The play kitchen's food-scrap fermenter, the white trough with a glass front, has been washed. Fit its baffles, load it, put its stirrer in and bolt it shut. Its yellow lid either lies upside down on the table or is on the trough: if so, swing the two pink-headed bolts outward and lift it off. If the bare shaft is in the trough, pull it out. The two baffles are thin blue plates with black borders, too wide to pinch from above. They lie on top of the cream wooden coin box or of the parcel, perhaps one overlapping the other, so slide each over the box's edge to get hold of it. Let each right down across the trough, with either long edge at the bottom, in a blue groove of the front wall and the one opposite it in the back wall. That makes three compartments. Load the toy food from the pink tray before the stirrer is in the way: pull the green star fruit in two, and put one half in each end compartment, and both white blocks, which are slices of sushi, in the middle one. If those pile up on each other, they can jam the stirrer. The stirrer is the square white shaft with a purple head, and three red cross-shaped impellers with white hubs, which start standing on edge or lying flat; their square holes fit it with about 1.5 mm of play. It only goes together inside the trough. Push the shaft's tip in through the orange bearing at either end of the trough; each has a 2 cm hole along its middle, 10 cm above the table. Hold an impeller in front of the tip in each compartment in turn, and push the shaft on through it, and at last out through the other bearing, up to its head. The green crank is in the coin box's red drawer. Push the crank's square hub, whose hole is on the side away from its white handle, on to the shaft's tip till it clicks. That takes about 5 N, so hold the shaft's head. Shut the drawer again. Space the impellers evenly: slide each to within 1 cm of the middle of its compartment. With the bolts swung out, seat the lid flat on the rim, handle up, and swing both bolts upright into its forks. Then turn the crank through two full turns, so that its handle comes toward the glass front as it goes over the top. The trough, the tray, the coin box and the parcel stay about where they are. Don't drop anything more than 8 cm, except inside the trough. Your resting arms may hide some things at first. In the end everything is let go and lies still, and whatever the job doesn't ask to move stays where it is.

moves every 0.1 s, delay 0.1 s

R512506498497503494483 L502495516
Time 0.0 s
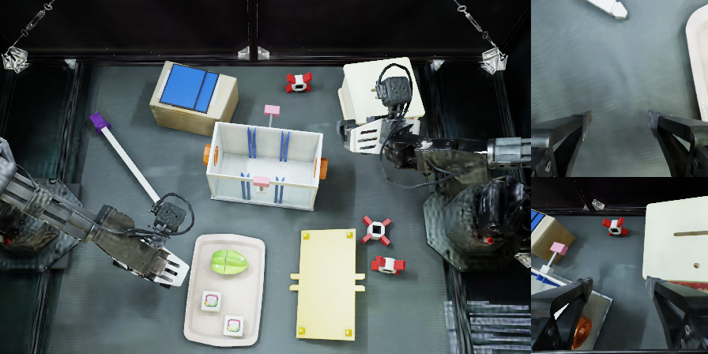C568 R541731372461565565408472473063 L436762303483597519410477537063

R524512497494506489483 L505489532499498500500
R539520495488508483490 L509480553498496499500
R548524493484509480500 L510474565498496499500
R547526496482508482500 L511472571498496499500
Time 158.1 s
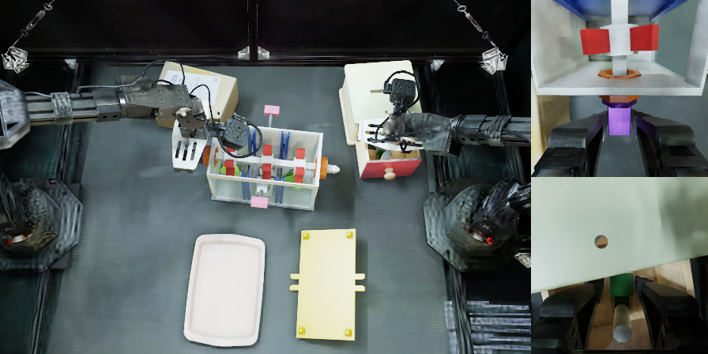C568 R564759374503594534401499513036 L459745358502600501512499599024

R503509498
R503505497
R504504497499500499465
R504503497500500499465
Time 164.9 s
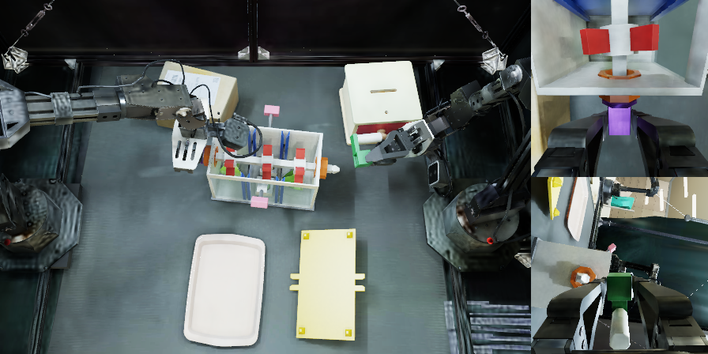C568 R544732348410499457492599513028 L459745358502600501512499599024

R486528498488518492490
R490512497493508496490
R495504497496503498490
R499499498
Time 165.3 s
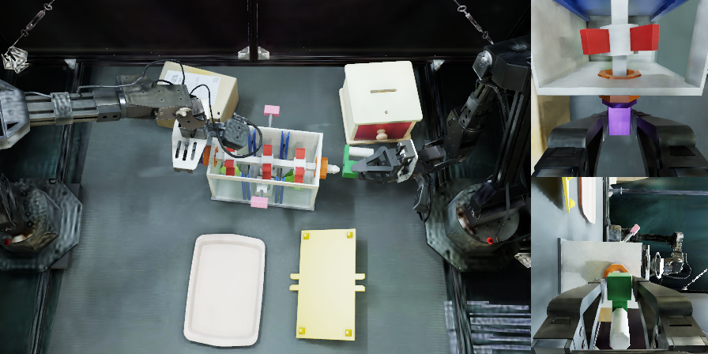C568 R540742348403503476502600503028 L459745358502600501512499599024

R500498497
R500498496
R500497496
R500497497
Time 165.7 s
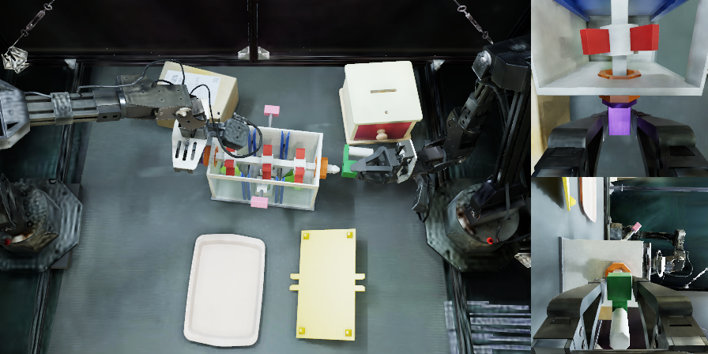C568 R540742348403503477503600502028 L459745358502600501512499599024

R500498498
hold
hold
hold
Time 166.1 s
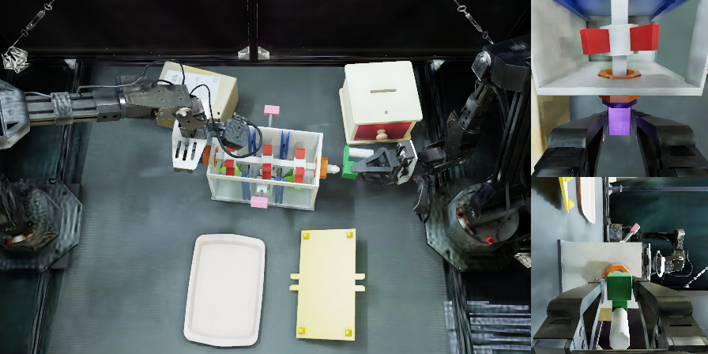C568 R540742347403502477502600501028 L459745358502600501512499599024

hold
R499500500500499501490
R498502500
R498502501499499501490
R497503502
R496503504 L502500500
R496503503
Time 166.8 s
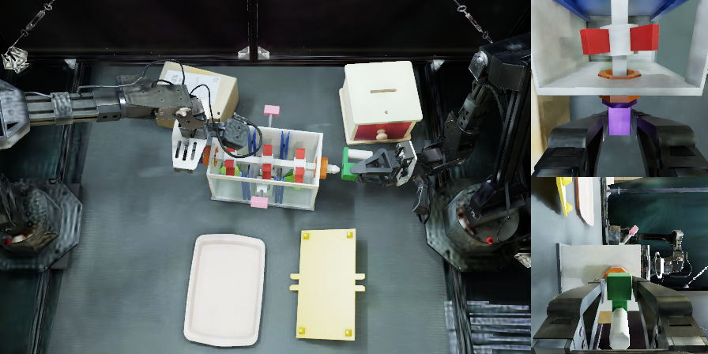C568 R540742347403501476502600499028 L459745358502600501512499599024

R496502504 L503500500
R496502503 L503501499
R496502504 L503500500
R496502503 L503500499
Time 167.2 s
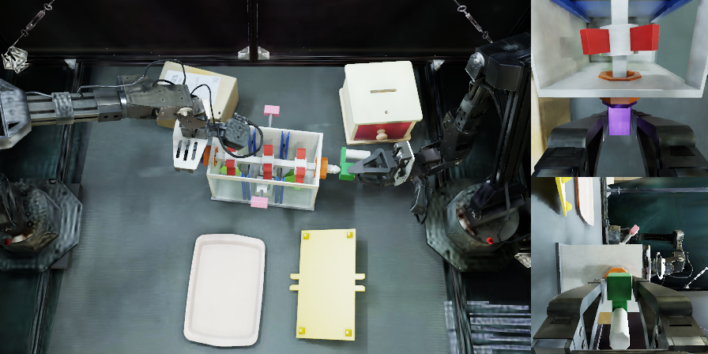C568 R539742347403501476501600499028 L459745359502600501512499599024

R496503504 L503500499
R496503503 L503500499
R496502503 L503500499
R498501503 L503500500
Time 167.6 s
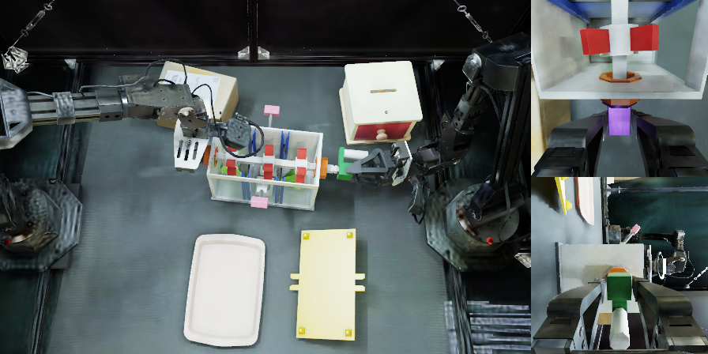C568 R538743347403501476502600499028 L460745359502600501512499599024

R499501503 L503500500
R499501502 L503500500
R499501503 L502501499
L502500499
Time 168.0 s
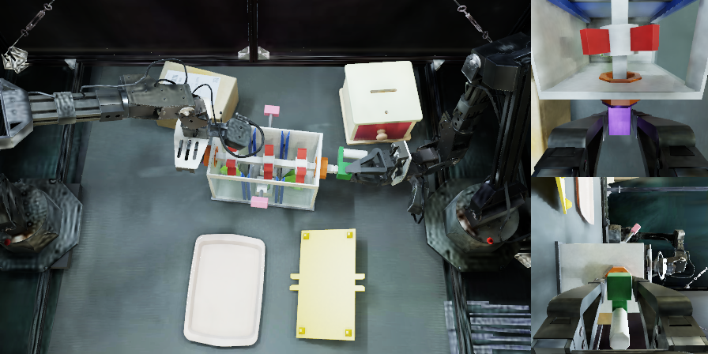C568 R537743347403501476501600499028 L460745359501600501512499599024

L503500499
L502500500
L500500500
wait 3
R497500501
R494500502
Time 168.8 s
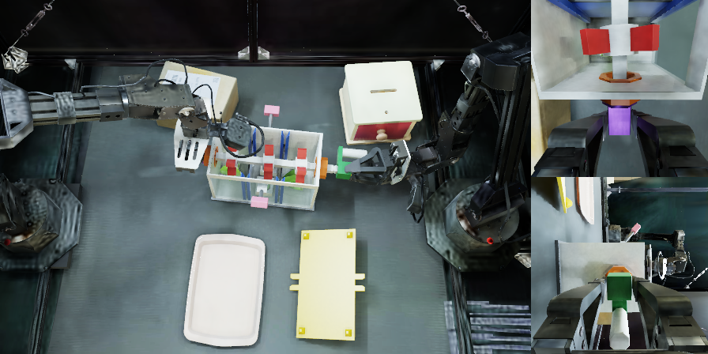C568 R537743348403501476501600500028 L460745359501600501512499599024

R494501501
R494500500
R493500501
R492500500
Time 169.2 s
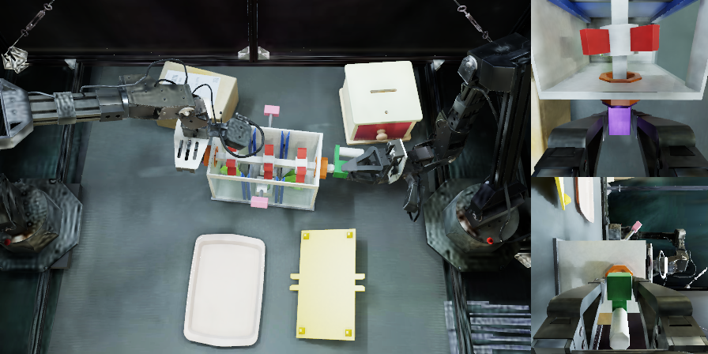C568 R535743348403501476501600499028 L460745359501600501511499599024

R491500500
R491500500
R491499501
R490499501
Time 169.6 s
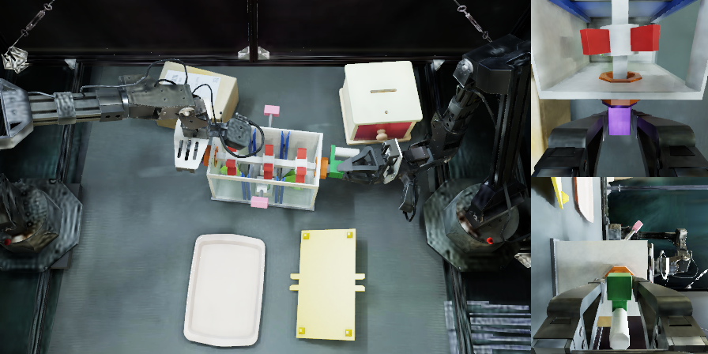C568 R533743348403501476502600499028 L459745359501600501511499599024

R500500500500500500490
R500500500 L503500499
L503500499
L502500499
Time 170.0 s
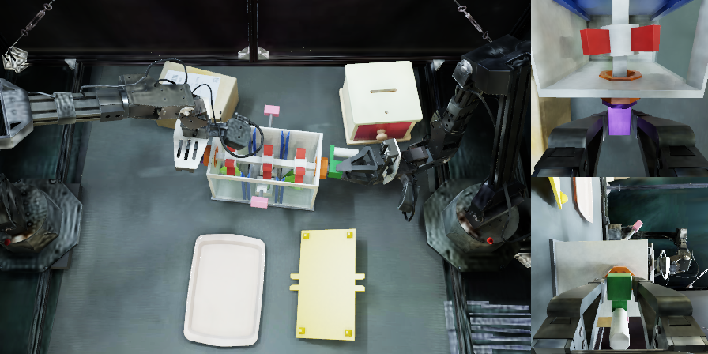C568 R533743348403501476502600498028 L459745359500600501511499599024

L502500499
L502500499500500499516
L502500500500501499516
R500500500 L501500499500500500514
R501500499 L498501499
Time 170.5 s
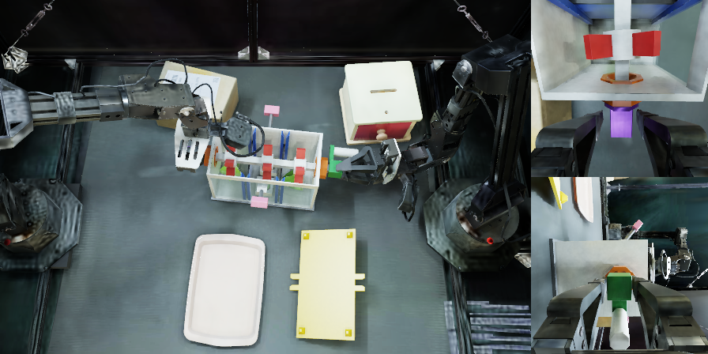C568 R533743349403501476502600498028 L460745359502600501511498599038

L498484497500501501500
L498467496501502501500
R501500500500500500514 L502459479506509500495
R501500500500500500514 L506458464512516498495
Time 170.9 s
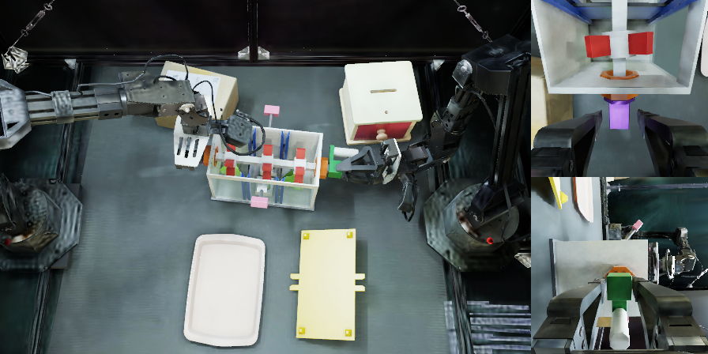C568 R533743348403501476502600498028 L460740358500600502513498599039

R501500500500500500512 L512460444517525495500
L514462433520530492500
R516499506500502500500 L515465429521531488500
R532499511500504501500 L515468429521532485500
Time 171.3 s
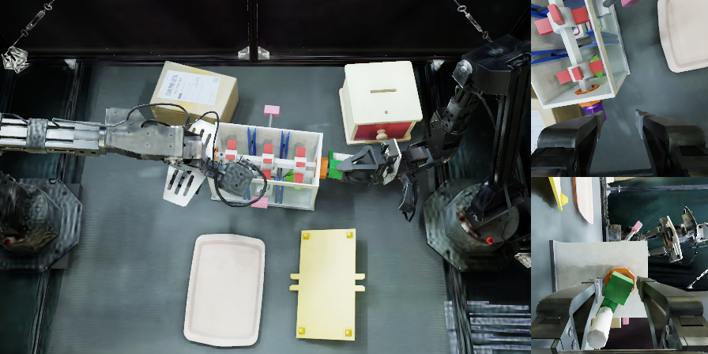C568 R533743348403501475502600498040 L465727338510597521540477589035

R527500493507492496500 L514477429520533483500
R514500469513479491500 L515484427519534482500
R492492444526464489500 L515492426517536481500
R479485434537457490500 L516496426515537481500
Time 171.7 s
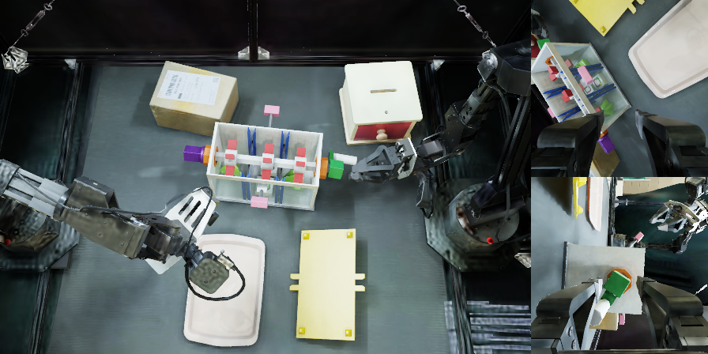C568 R540742345407509464506599510040 L473719311541586531563448558035

R484488425540451497490 L514498436512534483500
R496495423538449502490 L512500447510530486500
R509502431536447506494 L507504472506518492500
R517505439536446508500 L502507491504507498500
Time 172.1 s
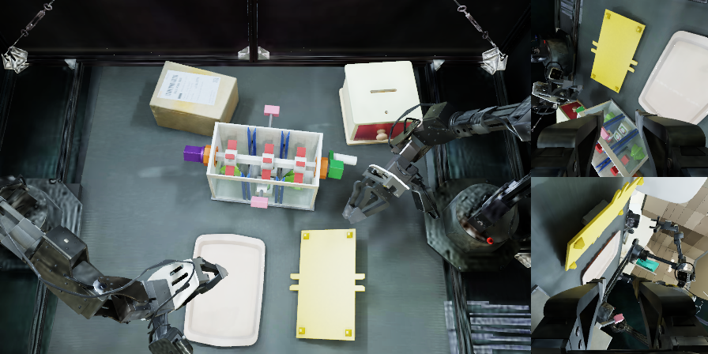C568 R538740318443538427488584553032 L478716288568571518567430523035

R523508453537446511500 L500507503503501500500
R525509464537446513500 L499506504
R523510478536446515500 L499507504
R521509487536446516500 L499507504
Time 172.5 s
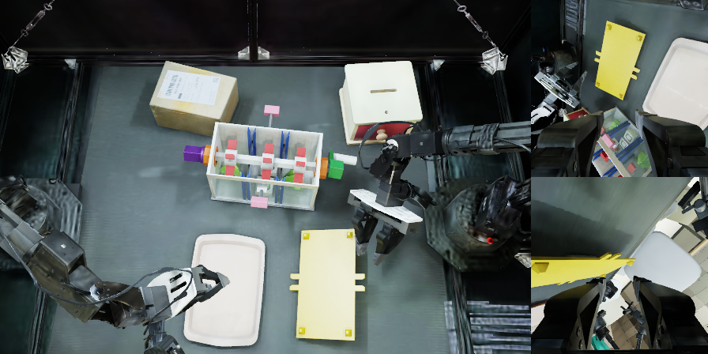C568 R549743302489567427440554559031 L479716287570569517567428520035

R515507497535446518500 L500505503
R511506501534445519500 L499503502
R506503504532444519500 L499502502
R503502504531443519500
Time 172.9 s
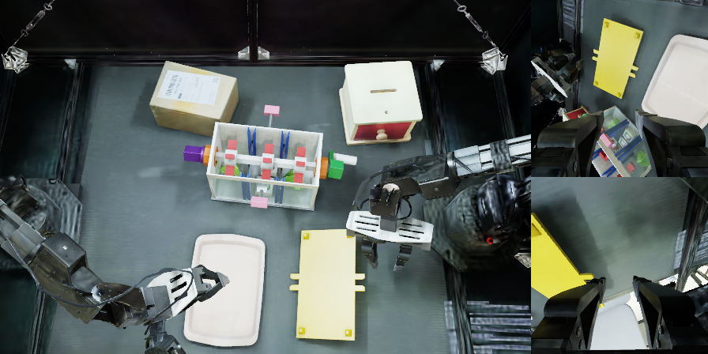C568 R557747300513592462404522519031 L479718287569570518567428519035

R502502502528441517500
R502502500526440515500
R503502497524439513500
R505503495523438510500
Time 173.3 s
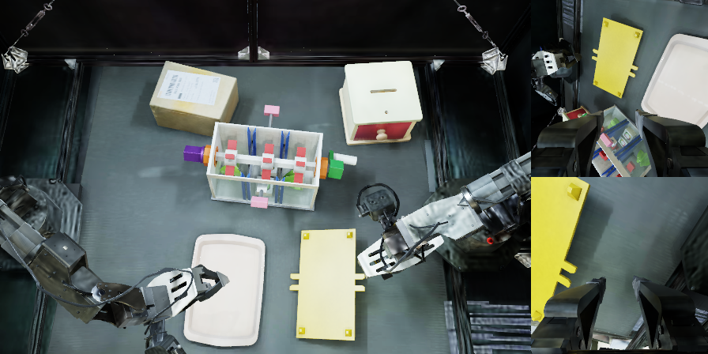C568 R560749302508600505412510454031 L479718287569570518567428519035

R506505496523437507500
R506506497523437505500
R502506499525438505500
R498504499526439505500
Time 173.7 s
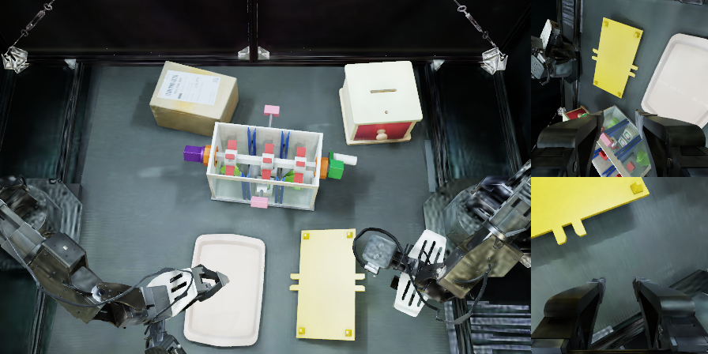C568 R563751301486594531467525409031 L479718287569570518567428519035

R491501498528440508500
R485498495529441510500
R479495492531443515500
R475494491533445518500
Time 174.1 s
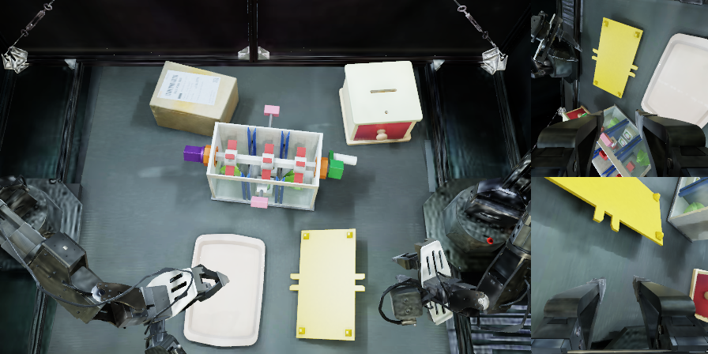C568 R560751301450578538528556422031 L479718287569570518567428519035

R475498490536447520500
R476504491538449521500
R478507482528458517500
R480509475518467511500
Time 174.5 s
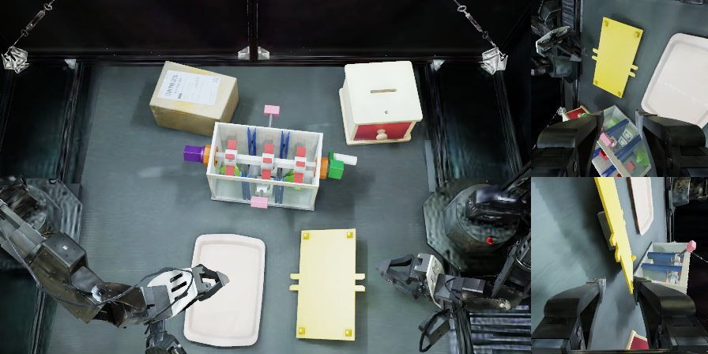C568 R552751299415547523542588478031 L479718287569570518567428519035

R488507481508481505500
R495504492504492502500
R499502499
hold
